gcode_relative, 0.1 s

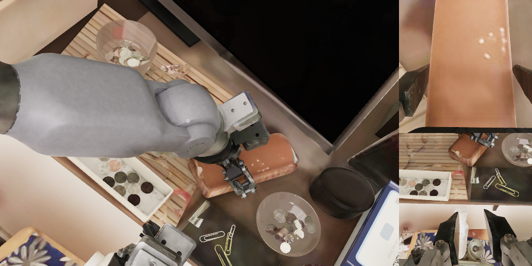R 473 -31 160, 66 6 -75, 10 -100 0, 29. L 751 -52 16, 50 -33 -80, -56 -83 0, 87. Camera 225 -63 820, 55 12 -83, 52 -82 23

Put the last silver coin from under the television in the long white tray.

T1 G91 G1 X0.0 Y0.0 Z0.0 A0.0 B0.0 C0.0 S29.9
T2 G91 G1 X-3.9 Y1.7 Z5.2 A0.0 B0.1 C-0.1 S88.2
